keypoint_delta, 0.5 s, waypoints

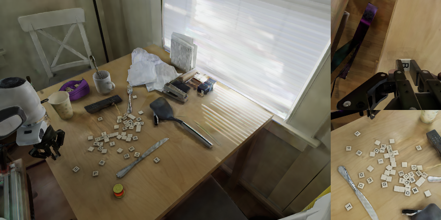R -429 700 471, -1 100 -2, 55 2 83, 17. Camera 732, -1 70 71, 100 1 0

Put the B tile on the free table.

R503516507511500517493499490
